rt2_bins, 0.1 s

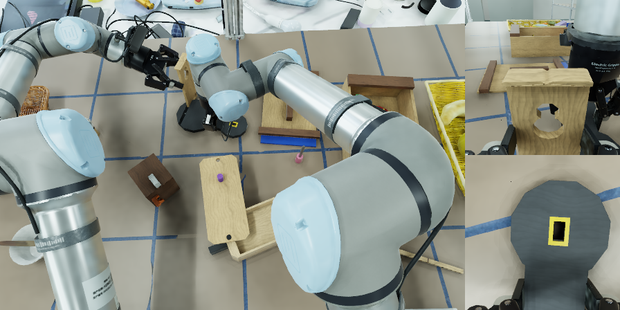R 661 70 13, 1 0 -100, -97 25 -1, 58. L 757 155 111, -24 -90 -37, -97 26 1, 64. Camera 174 -3 817, 41 3 -91, -3 -100 -4

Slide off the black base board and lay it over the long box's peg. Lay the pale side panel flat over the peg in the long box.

0 127 128 128 128 128 128 208 128 128 128 128 127 128 186
